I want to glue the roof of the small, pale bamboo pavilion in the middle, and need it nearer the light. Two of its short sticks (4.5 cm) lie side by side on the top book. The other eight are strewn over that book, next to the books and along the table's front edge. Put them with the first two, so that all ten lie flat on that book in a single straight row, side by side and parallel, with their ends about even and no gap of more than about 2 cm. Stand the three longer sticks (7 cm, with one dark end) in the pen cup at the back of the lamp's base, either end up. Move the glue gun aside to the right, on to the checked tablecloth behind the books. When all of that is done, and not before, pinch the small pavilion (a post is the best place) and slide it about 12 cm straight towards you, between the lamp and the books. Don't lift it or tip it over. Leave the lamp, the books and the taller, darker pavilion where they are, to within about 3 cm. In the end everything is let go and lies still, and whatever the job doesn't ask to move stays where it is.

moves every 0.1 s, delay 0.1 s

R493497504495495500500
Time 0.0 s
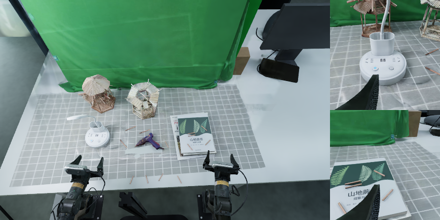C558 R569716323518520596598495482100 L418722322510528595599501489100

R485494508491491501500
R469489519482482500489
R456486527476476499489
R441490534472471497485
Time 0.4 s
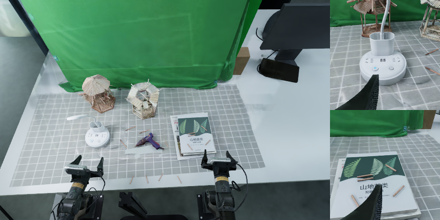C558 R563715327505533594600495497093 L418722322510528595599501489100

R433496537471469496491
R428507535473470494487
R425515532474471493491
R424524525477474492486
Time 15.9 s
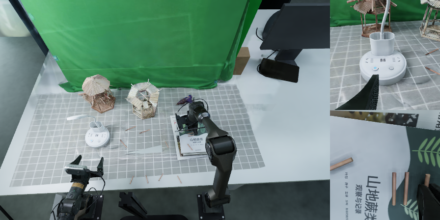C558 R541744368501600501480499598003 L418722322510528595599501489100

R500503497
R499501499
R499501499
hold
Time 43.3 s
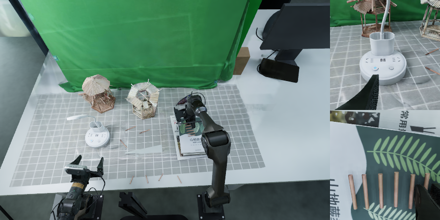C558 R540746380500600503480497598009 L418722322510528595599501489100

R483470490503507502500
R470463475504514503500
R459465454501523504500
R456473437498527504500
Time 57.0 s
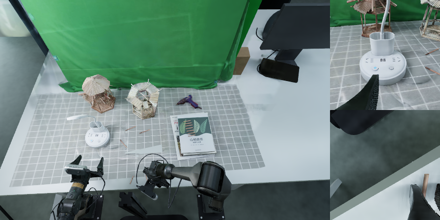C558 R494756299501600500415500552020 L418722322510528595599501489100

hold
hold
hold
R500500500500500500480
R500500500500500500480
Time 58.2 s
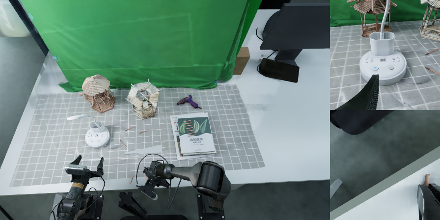C558 R495756299501600500415501553003 L418722322510528595599501489100

R491460550501513503498
R495461570502517503498
R501465579502518503498
R512474582502518501498
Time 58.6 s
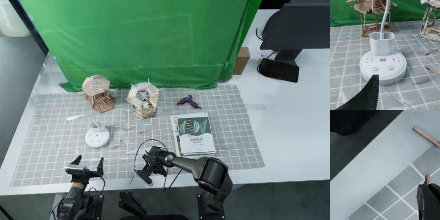C558 R492745315497600501424497565003 L418722322510528595599501489100

R519479582502517501498
R528483581502517501498
R534484580503517500498
R542487577503517500498
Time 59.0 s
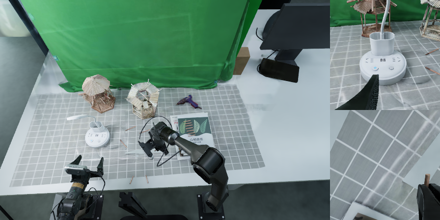C558 R496740341495600503441494580003 L418722322510528595599501489100

R548488574503516499498
R555491570503516499498
R559493567503516499498
R563496562504515500498
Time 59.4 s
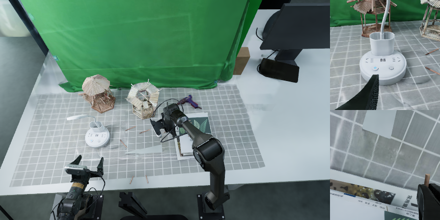C558 R513738368495600507461492592003 L418722322510528595599501489100

R566499559504515500498
R562504547503513499498
R558508536501511498498
R539511520499506498498
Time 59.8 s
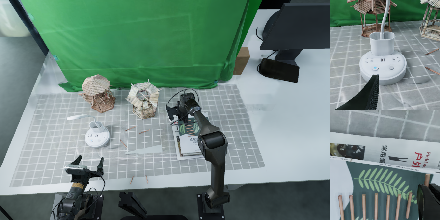C558 R530740384496599510476489596003 L418722322510528595599501489100

R523511510498503498498
R511509504
R505507503
R504503503
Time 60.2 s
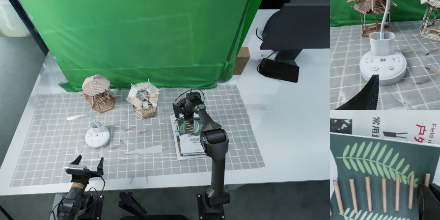C558 R537745387497600507481492598003 L418722322510528595599501489100

R503500502
R503499502
R503499502
R503499502
R503499502
R503499502
R503499501
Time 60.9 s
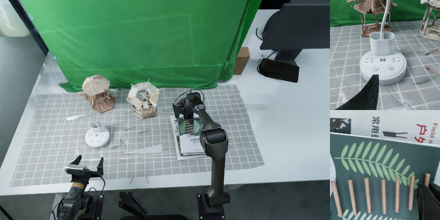C558 R537746387497600508481492598003 L418722322510528595599501489100

R502499500
hold
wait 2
R501499500499500500514
R501499500499500500508
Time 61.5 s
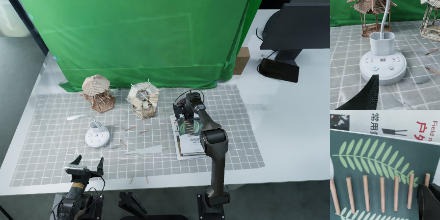C558 R538746387498600508480492598004 L418722322510528595599501489100

hold
hold
hold
hold
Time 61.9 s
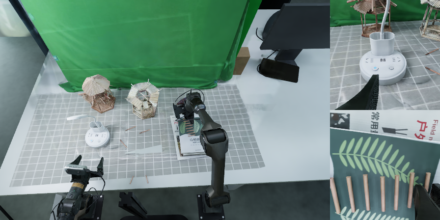C558 R538746387498600508480492598010 L418722322510528595599501489100

hold
R497490501501500500500
R495480502502501500500
R475474495503508502500
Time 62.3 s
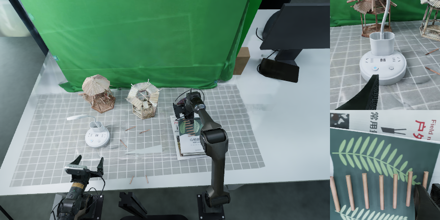C558 R538745388498600508480492598010 L418722322510528595599501489100

R455471486504514504500
R435474471502521506500
R427480458500525507500
R429489445496529506500
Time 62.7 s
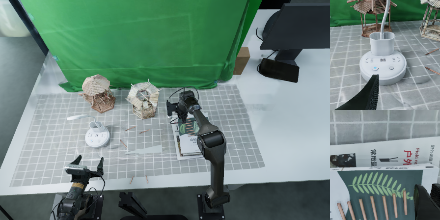C558 R525737383497599511495488599010 L418722322510528595599501489100

R433494438494530505500
R439497432494531504506
R444499428493532504506
R449500424494533503506
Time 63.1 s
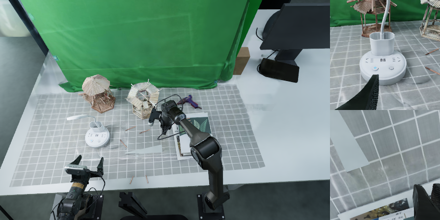C558 R501735361497600506530495595015 L418722322510528595599501489100

R452502423494534503500
R457504420495535503500
R461505418496536504500
R469508416497537503500
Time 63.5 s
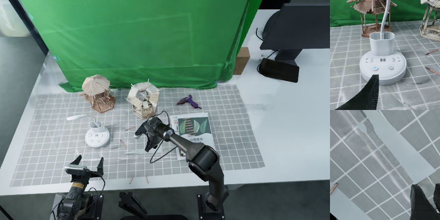C558 R489736338500600502558498581018 L418722322510528595599501489100

R475510415497538503500
R483514418497537502500
R490517421497537502500
R495520442498530502500
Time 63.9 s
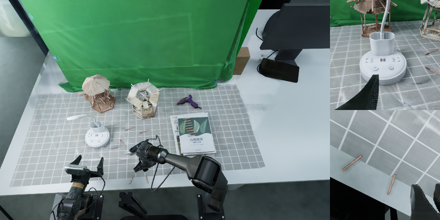C558 R483740311501600501585499553018 L418722322510528595599501489100

R497521461499523502500
R497513481499513502500
R498506491500506502500
R499503495500503502500
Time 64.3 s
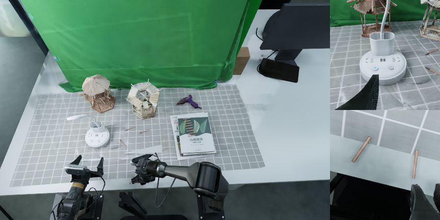C558 R482745300501600500595499532018 L418722322510528595599501489100

R500503496
R500502496
R500501496
R500500496
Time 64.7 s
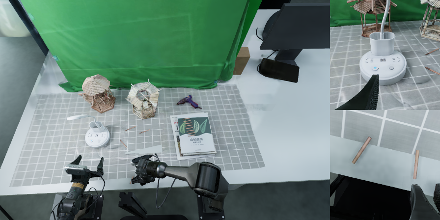C558 R482746299501600500595499531018 L418722322510528595599501489100

R499500498
hold
hold
hold
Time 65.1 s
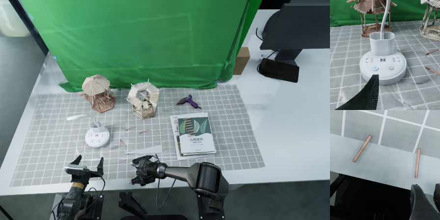C558 R482746299500600500595500531018 L418722322510528595599501489100

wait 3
R499505505
R497510510
R496518513
R497526515
R498526511
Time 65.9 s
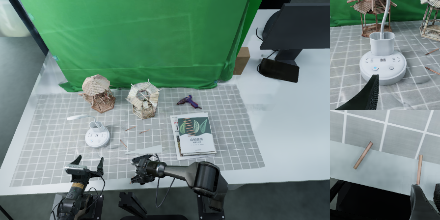C558 R481749301499600501595501530018 L418722322510528595599501489100

R500524506
R501517503
R501512502
R501508502
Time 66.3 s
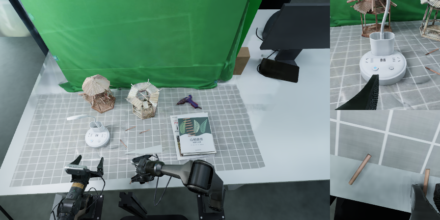C558 R480754303498600501595501530018 L418722322510528595599501489100

R502507502
R502506502
R502506502
R502505501
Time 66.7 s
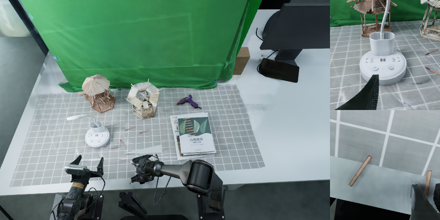C558 R480755303498600501595501530018 L418722322510528595599501489100

R502505502
R502504502
R501502501
hold
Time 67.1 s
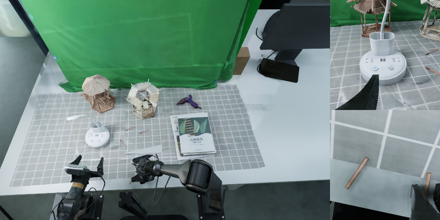C558 R481756303500600500595500530018 L418722322510528595599501489100

hold
hold
R500500500500500500483
R500500500500500500483
R500500500500500500494
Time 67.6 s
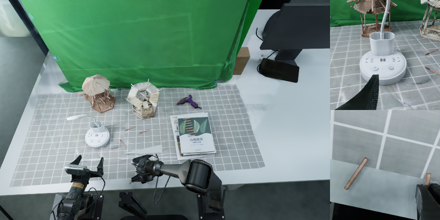C558 R481756303500600500595500531005 L418722322510528595599501489100

hold
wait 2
R500490503500499500498
R500480506500497500498
R499470526501489501498
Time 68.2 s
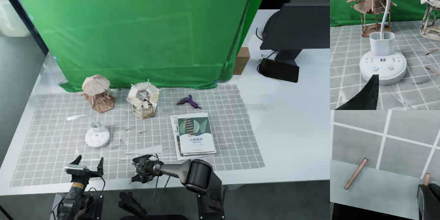C558 R481756304500600500595500531003 L418722322510528595599501489100

R498462545502481502498
R503463564504473503498
R508467573504468502498
R517474575505466501498
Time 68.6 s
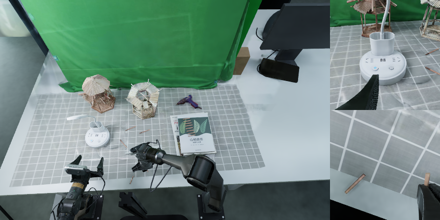C558 R480747318497600501587502549003 L418722322510528595599501489100

R523480576505466499498
R530484573506466498498
R535485572506466498498
R542487570506467497498
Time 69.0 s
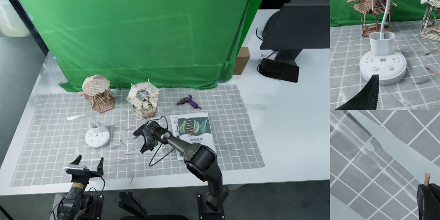C558 R488740346494600504561501580003 L418722322510528595599501489100

R546488568506467496498
R551490565507468495498
R555491562507469495498
R559493558507470495498
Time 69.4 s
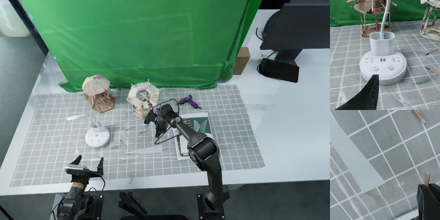C558 R501738365494600507534495594003 L418722322510528595599501489100

R561494556507470494498
R564497551507471493498
R566500546506471492498
R560505534503476493498
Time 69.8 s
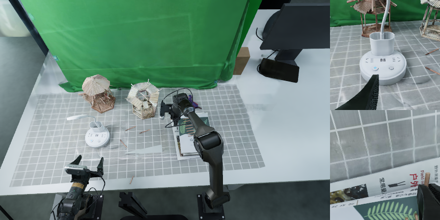C558 R521738384494599512503488599003 L418722322510528595599501489100

R553509523501479493498
R533511511499487495498
R517511505499492497498
R506509503500496498498
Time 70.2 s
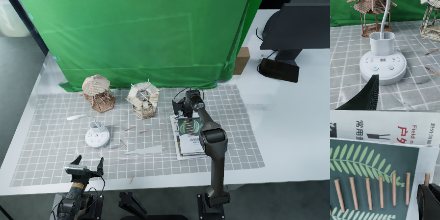C558 R537743391497599511481489598003 L418722322510528595599501489100

R502508502
R500505502
R500503501
hold
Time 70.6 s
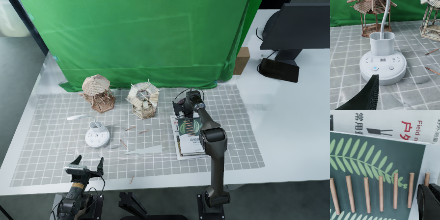C558 R537746391497599511480489597003 L418722322510528595599501489100

hold
hold
R500499500500500499514
R500499499499500499508
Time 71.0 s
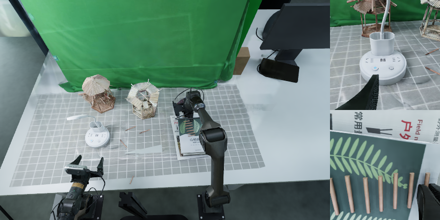C558 R537746391497599511480489597004 L418722322510528595599501489100

hold
hold
hold
hold
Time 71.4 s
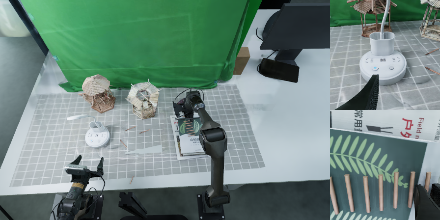C558 R538746391498599511480489597010 L418722322510528595599501489100

hold
R497491499
R496482497501501501500
R476482486500507502500
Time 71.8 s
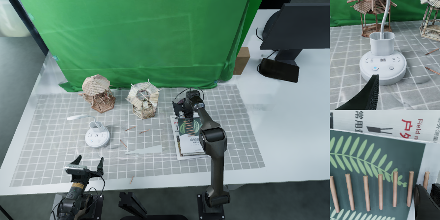C558 R537745391498599510480490597010 L418722322510528595599501489100

R458484477499513503500
R440490465497519504500
R432497455495523504500
R432501450495527504500
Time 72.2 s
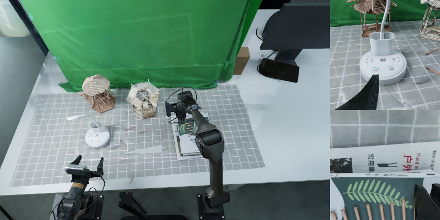C558 R523741384497600509493490599010 L418722322510528595599501489100

R433502448495529504500
R435502446496532504505
R437502443497533504505
R440502440497536504505
